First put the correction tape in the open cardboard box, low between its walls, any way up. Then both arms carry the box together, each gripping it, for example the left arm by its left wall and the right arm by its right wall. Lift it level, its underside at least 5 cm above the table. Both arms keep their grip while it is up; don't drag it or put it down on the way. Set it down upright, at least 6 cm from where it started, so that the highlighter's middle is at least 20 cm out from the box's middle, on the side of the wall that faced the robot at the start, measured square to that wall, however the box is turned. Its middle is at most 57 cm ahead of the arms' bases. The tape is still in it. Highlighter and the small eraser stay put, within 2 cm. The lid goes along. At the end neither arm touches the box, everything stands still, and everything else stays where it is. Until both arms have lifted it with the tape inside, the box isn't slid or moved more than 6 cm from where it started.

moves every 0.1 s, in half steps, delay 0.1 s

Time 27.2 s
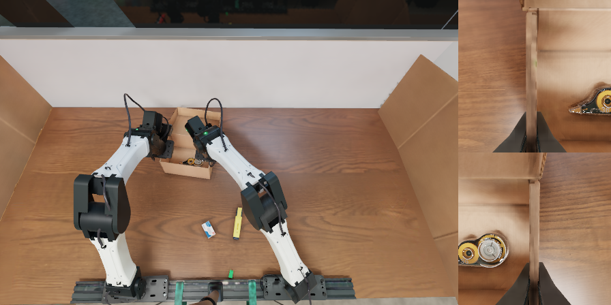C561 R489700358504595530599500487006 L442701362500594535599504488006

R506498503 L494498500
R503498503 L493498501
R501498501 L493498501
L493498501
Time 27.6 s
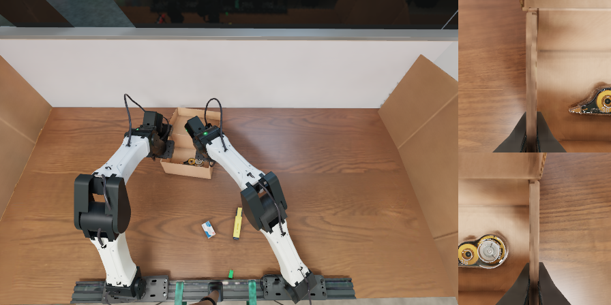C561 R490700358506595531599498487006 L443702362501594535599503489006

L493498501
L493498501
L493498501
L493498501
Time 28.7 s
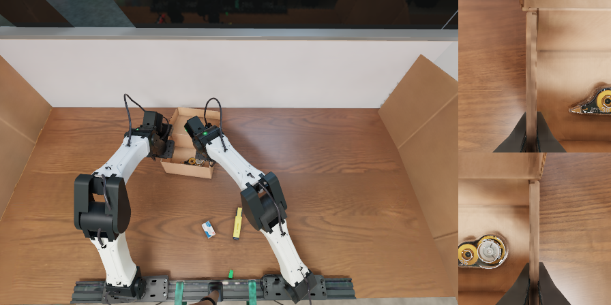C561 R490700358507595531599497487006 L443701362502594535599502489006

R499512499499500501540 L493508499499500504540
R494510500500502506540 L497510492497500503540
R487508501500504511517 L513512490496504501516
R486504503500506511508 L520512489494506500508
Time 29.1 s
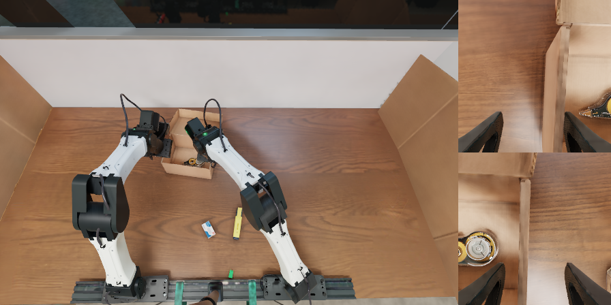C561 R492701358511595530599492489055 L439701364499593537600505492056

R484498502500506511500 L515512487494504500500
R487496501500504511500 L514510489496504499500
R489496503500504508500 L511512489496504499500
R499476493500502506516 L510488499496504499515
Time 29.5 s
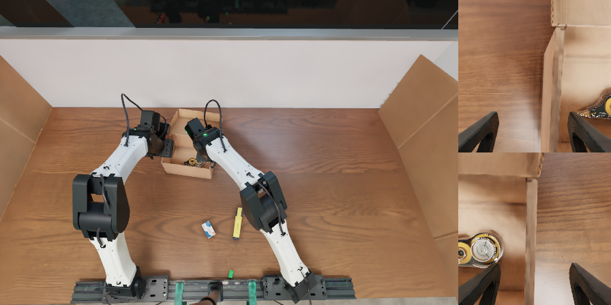C561 R491702358508595530599495488059 L440701364499593537599505491060

R507452484500502503516 L506464511496502499515
R515424476501500501508 L504430524501502499507
R517392474 L506408534508502500500
R514374480509500506500 L503418517507502499500
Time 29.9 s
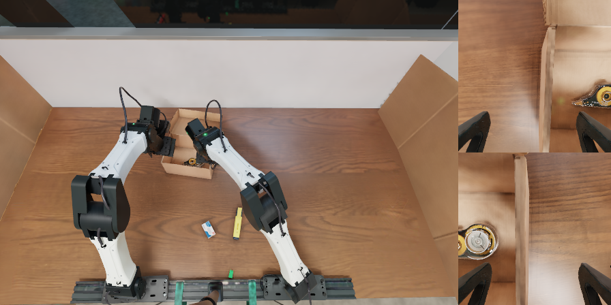C561 R492700354510596526599493487074 L440695363498594533599505491074

R508376486513500507500 L503428506506502500500
R500404497514500508500 L503450503
R499430501511500506500 L503458511510502499500
R497448503510498504500 L504464513510502499500
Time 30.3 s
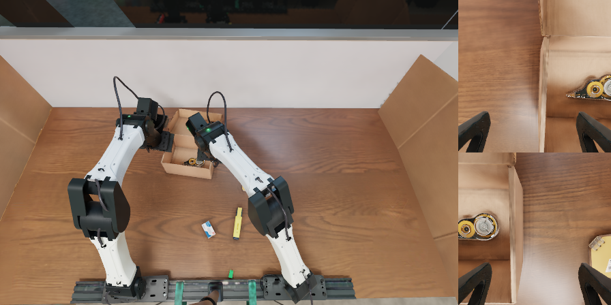C561 R494689351509596526599494487074 L440689362498595531599505490074

R496452504510498504500 L503466511510502499500
R496456504510498504500 L503466511510502499500
R496456504510498504500 L503466511510502499500
R496458504510498504500 L503468511510502499500
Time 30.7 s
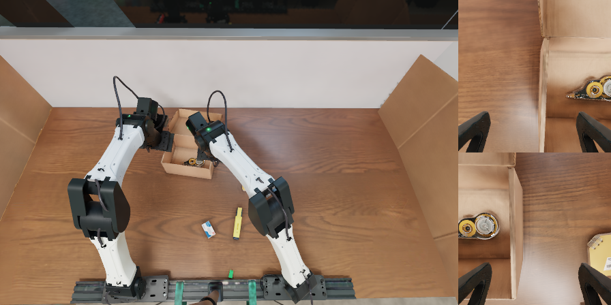C561 R494688351509596527599494487074 L441688363498595532599505491074

R497464503507498504500 L501474507507502499500
R499478501 L501482504
R500494500 L501494501
R501506499
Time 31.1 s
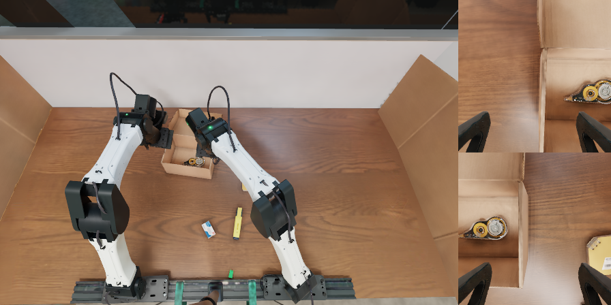C561 R494682352506595531599498487074 L441684364499593536599505490074

R501508499
R500508500
R501508501
R501508501
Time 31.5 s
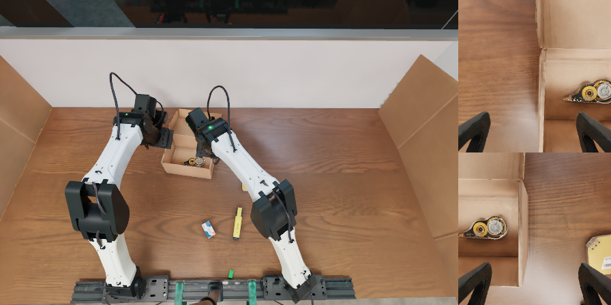C561 R494682352506595531599498487074 L441684364499593536599505490074

R501508501
R500508500
R500506500
R501508501
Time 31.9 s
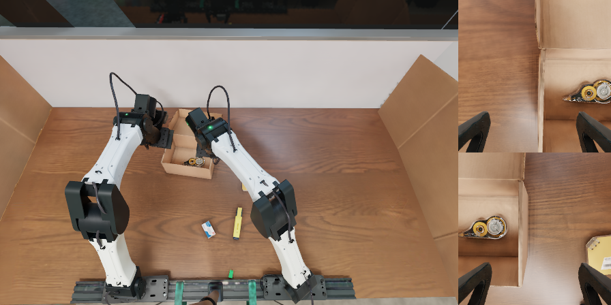C561 R494682352506595531599498487074 L441684364499593536599504490074

R501506501
R500506500
R501506501
R500506500
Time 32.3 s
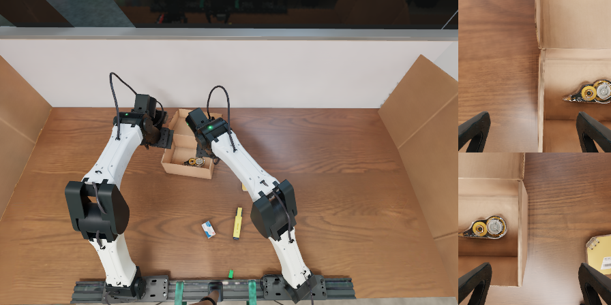C561 R494682352506595531599498487074 L441684364499593536599504490074

R500506500
R500506500
R500506500
R500506500
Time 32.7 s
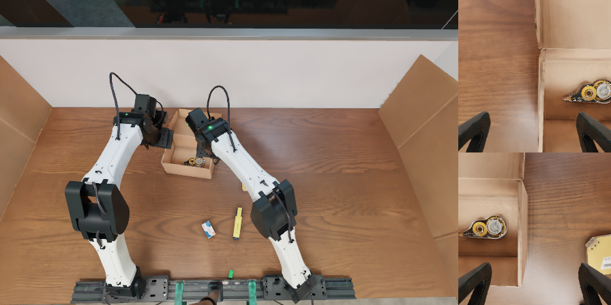C561 R494682352506595531599498487074 L441684364499593536599504490074

R500506500
R500506500
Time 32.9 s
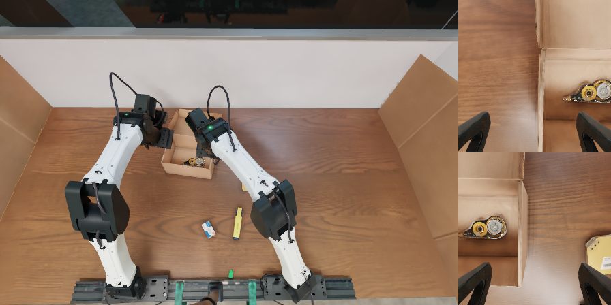C561 R494682352506595531599498487074 L441684364499593536599504490074

done
